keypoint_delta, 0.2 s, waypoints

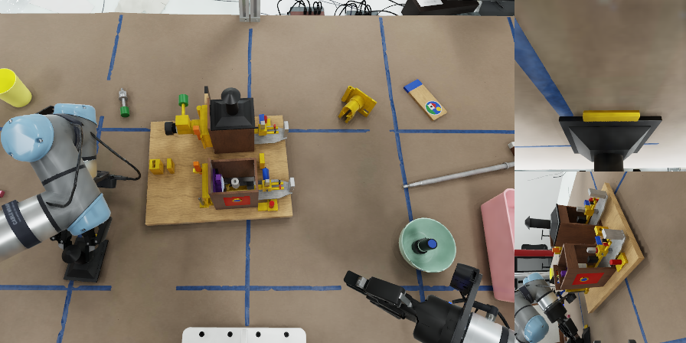R 177 621 22, -78 43 47, 36 90 -22, 27. L -386 749 80, -7 51 -86, 100 0 -8, 44. Camera 796, 1 94 35, 100 -1 0

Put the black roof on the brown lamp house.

R500500500499496501502505499 L500502497495500501504500500
